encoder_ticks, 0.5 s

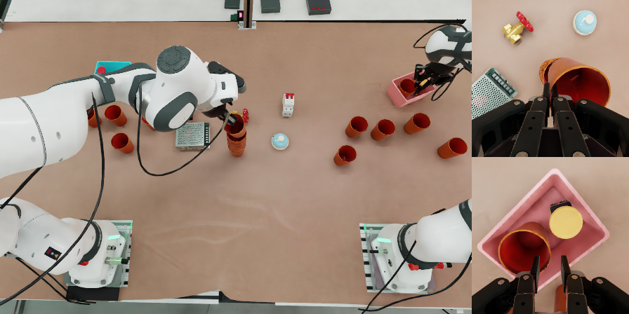R joints -2 23 -13 -114 7 136 -1, 587 -672 107, 0 0 -100, -32 -95 0, 28. L joints -26 -3 -23 -130 -10 142 -5, 360 72 262, 11 -26 -96, -64 -76 13, 4. Camera -39 29 1061, 32 2 -95, 1 -100 -1
2025,2311,1905,752,2133,3591,2042,28,1749,2013,1788,564,1938,3668,1996,4

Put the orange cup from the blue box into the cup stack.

2021,2340,1910,755,2142,3623,2034,28,1747,2016,1791,541,1912,3705,2024,0
